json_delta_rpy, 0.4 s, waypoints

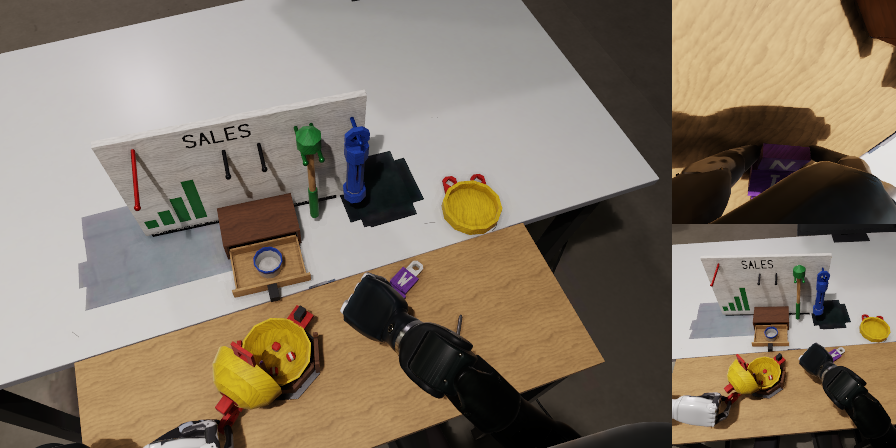R 434 -64 21, 21 -7 -98, 70 71 10, 35, tips -31 82 171, -32 137 177, -32 98 117, -52 101 114, -69 103 109. L 319 189 54, 61 -59 -54, -69 -72 1, 7, tips -7 95 171, -7 128 182, 6 98 122, 25 101 123, 44 103 122. Camera 141 72 862, 48 -13 -87, -25 -97 0

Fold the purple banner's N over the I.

{"right": {"position": {"x": 8.9, "y": -15.4, "z": 8.1}, "rotation": {"roll": 11.9, "pitch": 8.4, "yaw": 4.2}, "grip": 0.20, "index": {"index_x": 0.0, "index_y": -0.1, "index_z": 0.0}}, "left": {"position": {"x": 0.1, "y": 0.1, "z": 0.0}, "rotation": {"roll": 0.0, "pitch": 0.0, "yaw": 0.1}, "grip": 0.00, "index": {"index_x": 0.0, "index_y": -0.3, "index_z": -0.1}}}
